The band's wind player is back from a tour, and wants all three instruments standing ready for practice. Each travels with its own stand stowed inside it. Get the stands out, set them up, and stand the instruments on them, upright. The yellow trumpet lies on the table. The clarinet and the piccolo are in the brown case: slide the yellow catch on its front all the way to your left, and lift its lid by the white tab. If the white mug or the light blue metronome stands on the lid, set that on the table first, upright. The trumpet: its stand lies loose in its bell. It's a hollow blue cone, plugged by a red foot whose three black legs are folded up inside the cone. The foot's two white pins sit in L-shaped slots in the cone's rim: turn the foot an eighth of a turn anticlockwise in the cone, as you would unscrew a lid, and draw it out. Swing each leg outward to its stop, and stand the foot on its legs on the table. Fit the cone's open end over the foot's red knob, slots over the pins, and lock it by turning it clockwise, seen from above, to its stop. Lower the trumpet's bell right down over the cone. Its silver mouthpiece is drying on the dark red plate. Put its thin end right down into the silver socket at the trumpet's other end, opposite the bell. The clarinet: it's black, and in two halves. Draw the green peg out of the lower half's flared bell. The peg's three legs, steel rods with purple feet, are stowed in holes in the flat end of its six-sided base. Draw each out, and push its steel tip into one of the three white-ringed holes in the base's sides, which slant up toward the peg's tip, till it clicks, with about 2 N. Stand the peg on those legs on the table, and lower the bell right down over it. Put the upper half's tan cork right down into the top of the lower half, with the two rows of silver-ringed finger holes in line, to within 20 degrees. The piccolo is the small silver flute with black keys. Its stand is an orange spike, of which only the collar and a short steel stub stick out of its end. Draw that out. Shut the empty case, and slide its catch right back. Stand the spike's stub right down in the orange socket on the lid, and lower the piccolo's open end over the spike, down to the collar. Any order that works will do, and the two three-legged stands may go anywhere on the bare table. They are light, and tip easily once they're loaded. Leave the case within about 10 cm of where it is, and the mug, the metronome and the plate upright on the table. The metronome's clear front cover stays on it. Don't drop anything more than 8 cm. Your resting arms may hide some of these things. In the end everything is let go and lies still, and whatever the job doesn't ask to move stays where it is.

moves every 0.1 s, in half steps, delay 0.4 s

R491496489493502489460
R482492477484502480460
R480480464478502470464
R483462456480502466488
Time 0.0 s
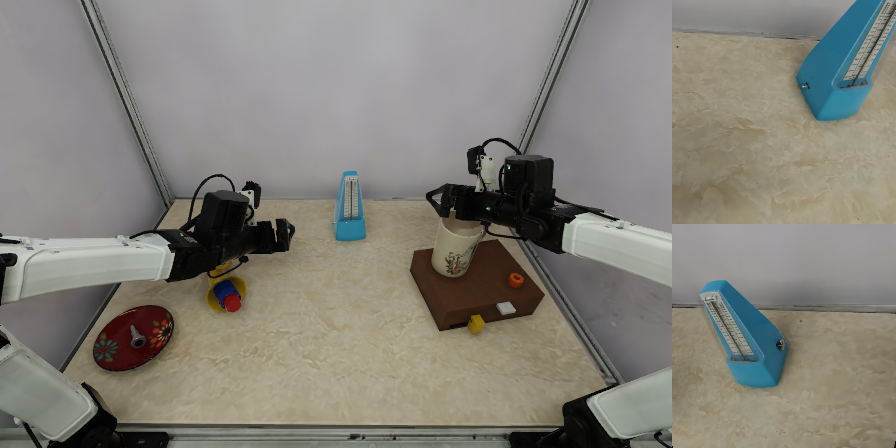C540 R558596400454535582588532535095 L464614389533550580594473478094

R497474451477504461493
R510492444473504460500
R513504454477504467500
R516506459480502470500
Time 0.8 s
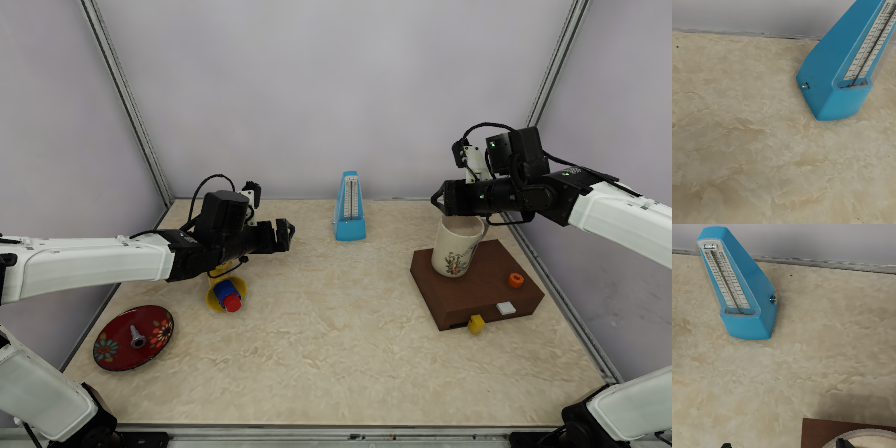C540 R554593391465558574594518530044 L464614389533550580594473478094

R506496483493498483500
R504496482494498485500
R503492480494498485500
R504490482496498486500
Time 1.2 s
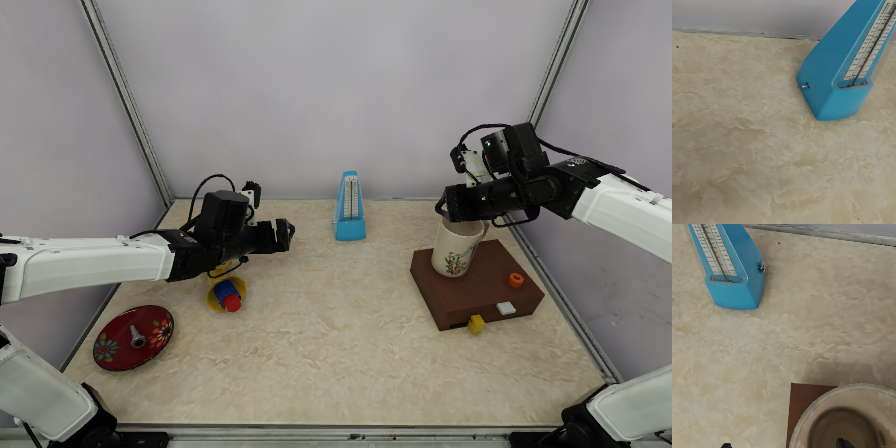C540 R555595386471567568595512529044 L464614389533550580594473478094

R501488490497498489500
R502490494501498492500
R500490500502498494500
R500490500
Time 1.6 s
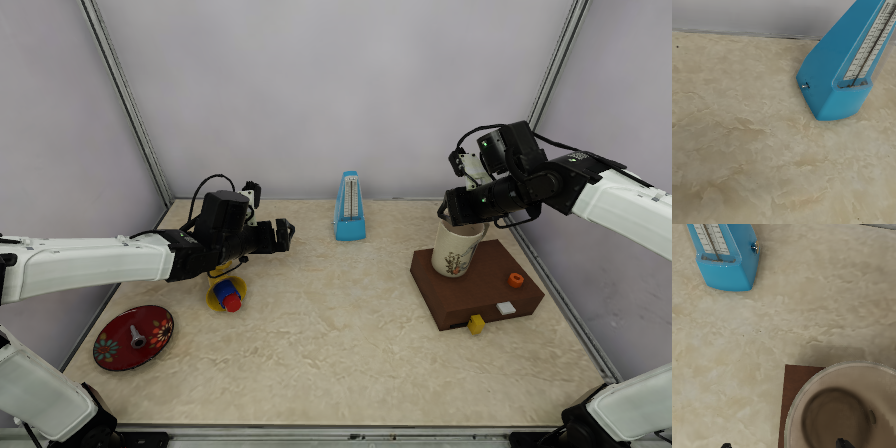C540 R555596383474571565595508529044 L464614389533550580594473478094

R499488502
R499488502
R497488501
R497490501
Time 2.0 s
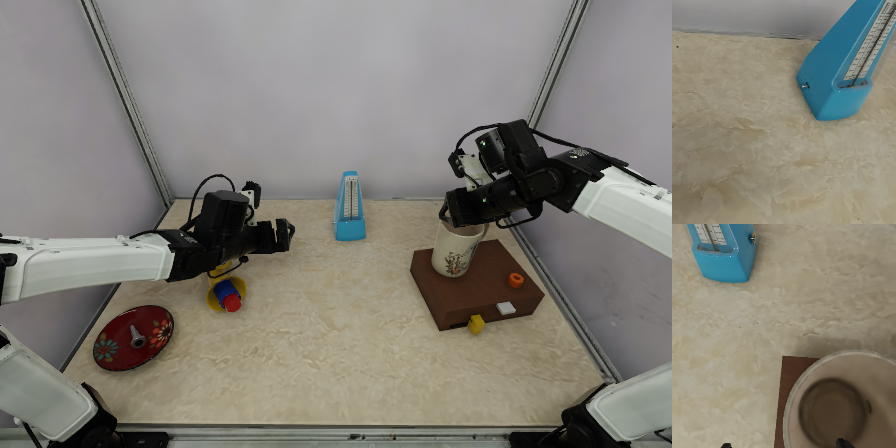C540 R556596382476573564596507529044 L464614389533550580594473478094

R499496502
hold
hold
R498522512
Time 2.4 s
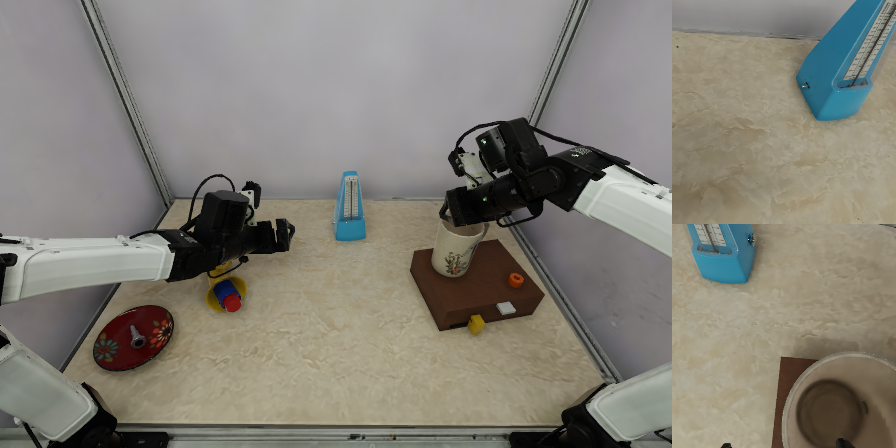C540 R556595382476572565595505529044 L464614389533550580594473478094

R497542520
R497544520
R499556523
R494552523
R495542522
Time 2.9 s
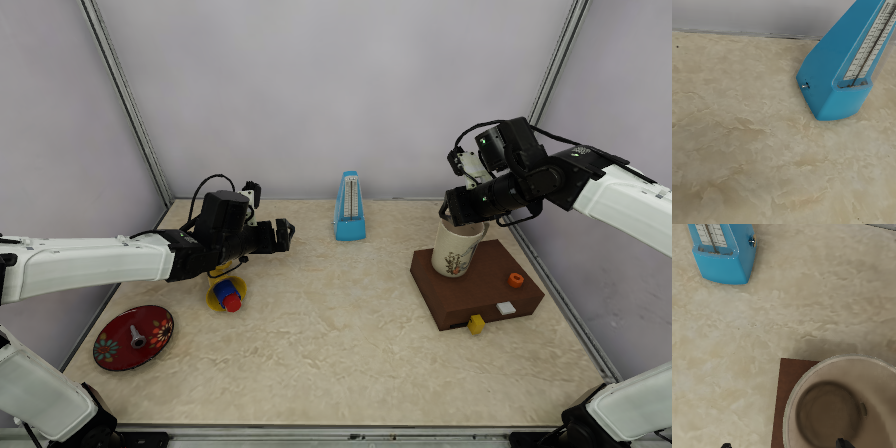C540 R555595383476572565595504530044 L464614389533550580594473478094

R496540520
R498534518
R501534517
R501534515
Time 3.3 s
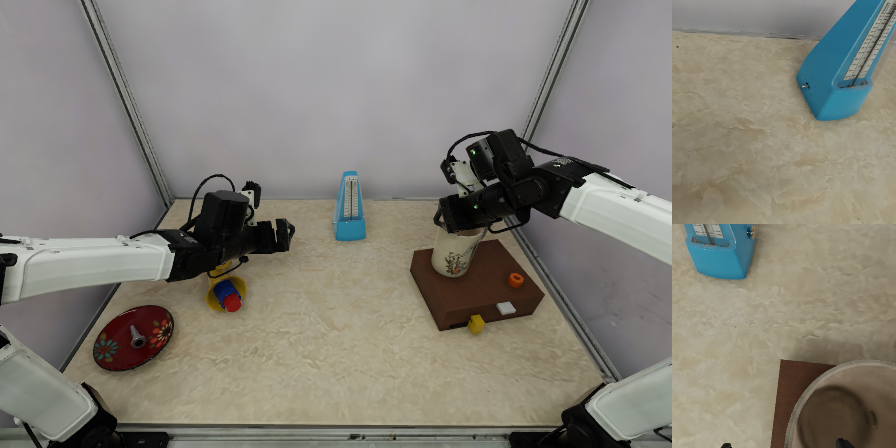C540 R554601384477573564595503531044 L464614389533550580594473478094

R501528511
R501528511499502504500
R501528511
R501534511
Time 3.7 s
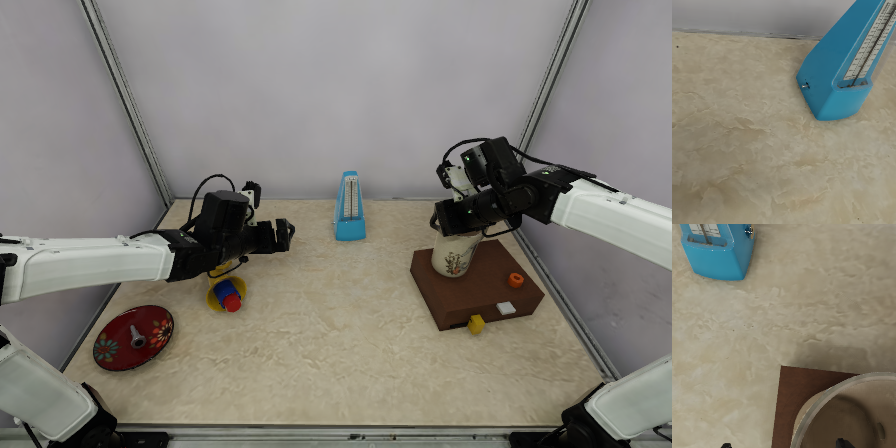C540 R554605386477572565595503531044 L464614389533550580594473478094

R501534509
R502528507
R503520505
R503518503
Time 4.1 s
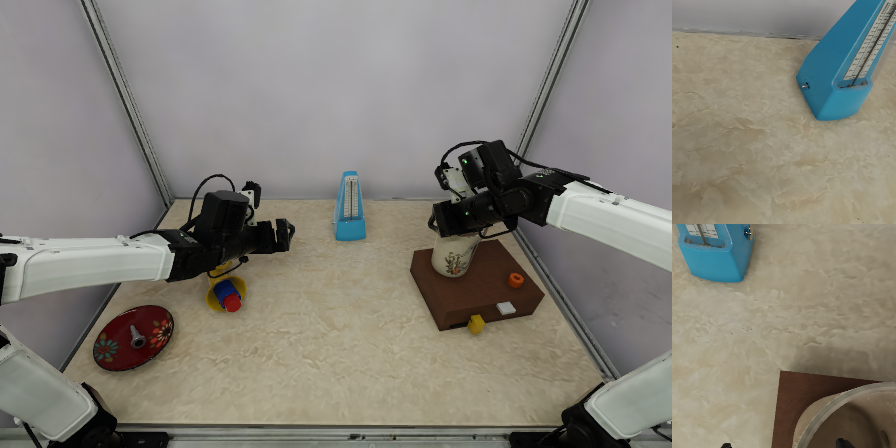C540 R553606388477572565595503530044 L464614389533550580594473478094

R504518501
R504518501
R504516499
R500506500
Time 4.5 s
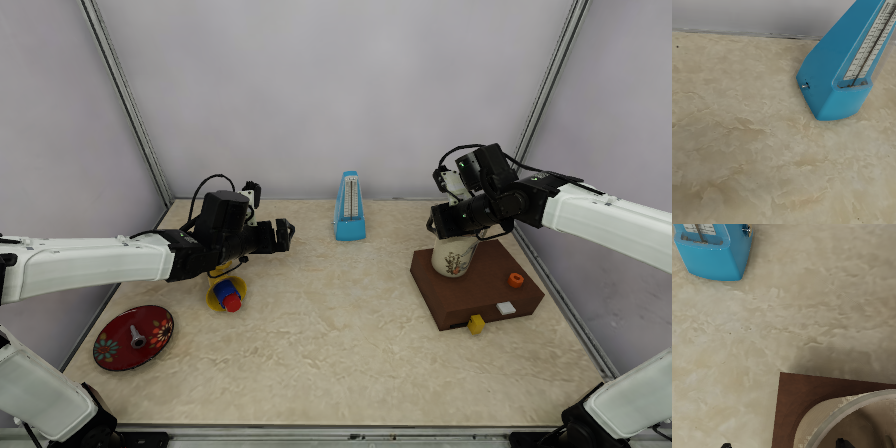C540 R553608388477572565595503530044 L464614389533550580594473478094

hold
R496498499
hold
hold
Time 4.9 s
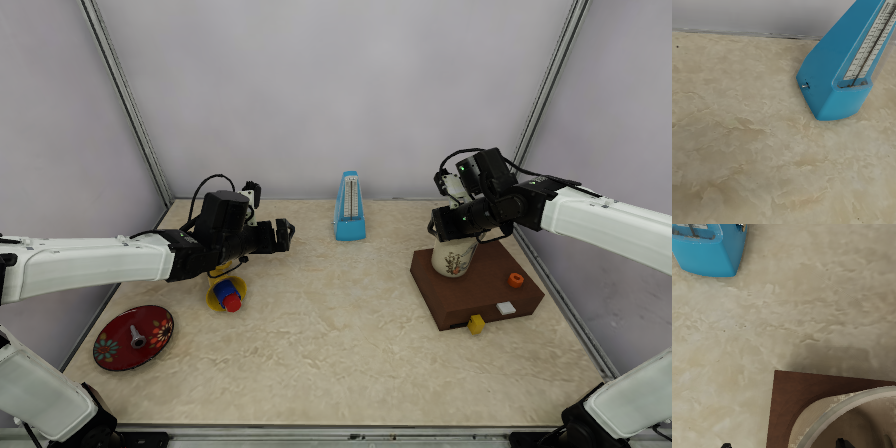C540 R554611389478573565596503529044 L464614389533550580594473478094

hold
hold
hold
R501498498500500500460
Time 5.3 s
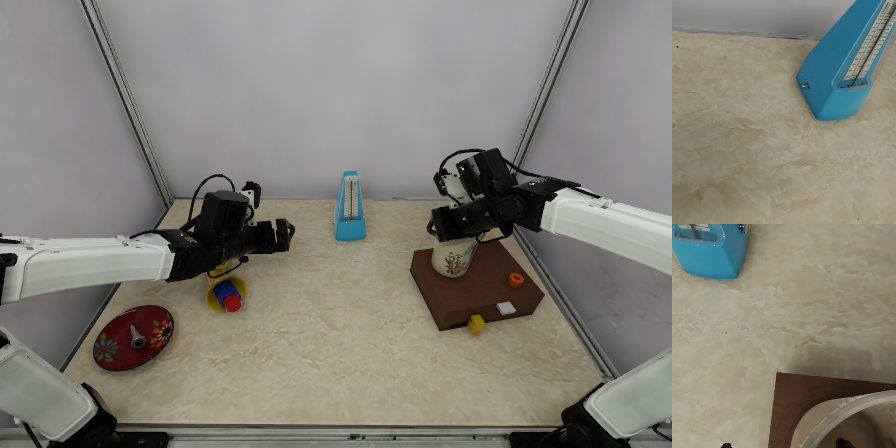C540 R554610389477572565595504530044 L464614389533550580594473478094

R501498498501500498460
R501498498500500500473
R498502499500500500486
R498502499500500500487
R498502499500500500487
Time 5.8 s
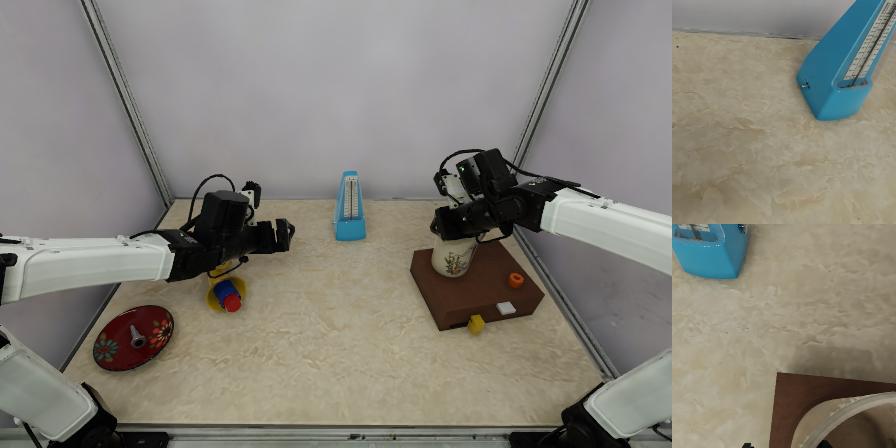C540 R554610389477572565596504529014 L464614389533550580594473478094

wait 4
R498488499 L493512483493486502468
R498474499 L484524465485474506468
R498454499 L471534448480460508479
R498434499 L463536439478452509500
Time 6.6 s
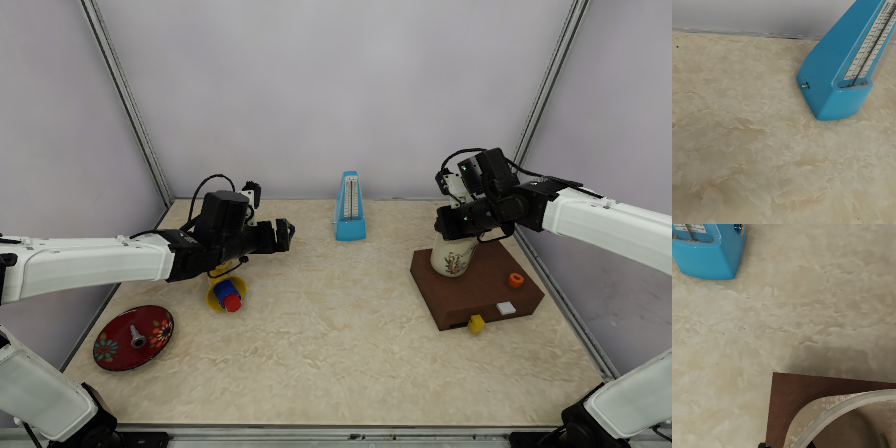C540 R555610389477572566596504529014 L464614389533550580594473478094

R499416510 L451532439480444508500
R498398525508500501490 L440528440482438509500
R497396560515502501490 L438522439486436510500
R498404588519502500490 L438518439490436511500
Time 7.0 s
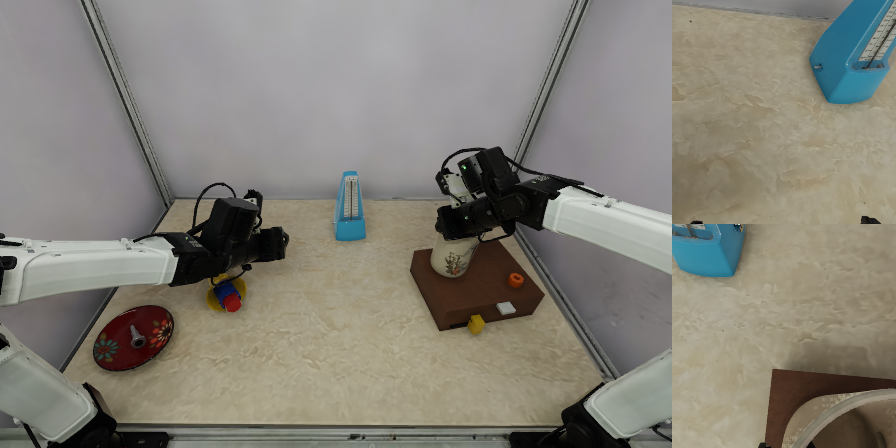C540 R555610388478574564596504529014 L464619384525557578596475487063

R503426606520502498490 L442514445494440511500
R509442613520502496490 L443516449496444511500
R509446604521500494490 L444516454497450514500
R505444605523498495490 L448514455499452515500
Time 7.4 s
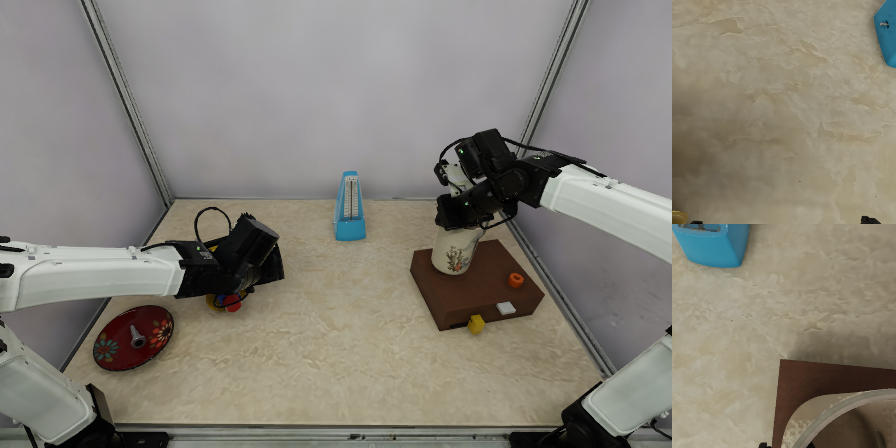C540 R553604389478578558596506529014 L459627373504567574597481512063

R503440606525496496490 L449510456502454513500
R503438606524496497490 L454510455504458514500
R507448606524496497490 L456504462504462514500
R509456604522496497490 L461496470506468515500
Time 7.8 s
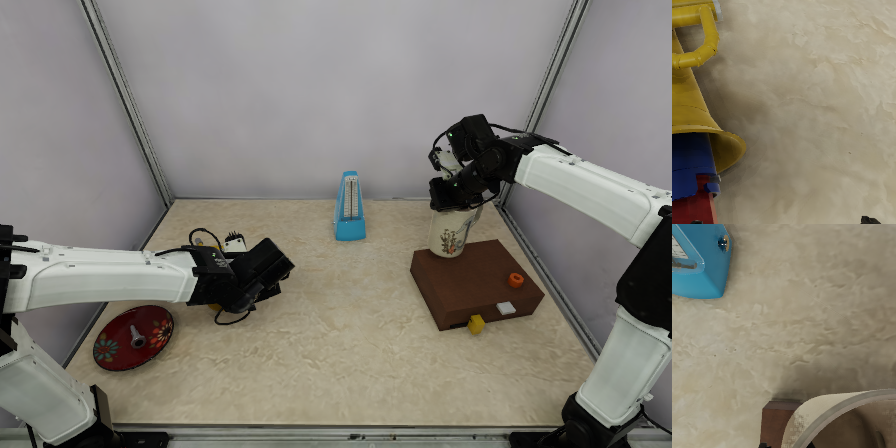C540 R554606405482580557597504525014 L453633364483572567592488537063

R511460599522496497490 L465490478506474513500
R511466599522496497490 L473484487509482511500
R513466595522496499490 L480478496509488511500
R513464589523496499490 L487476502509494509500
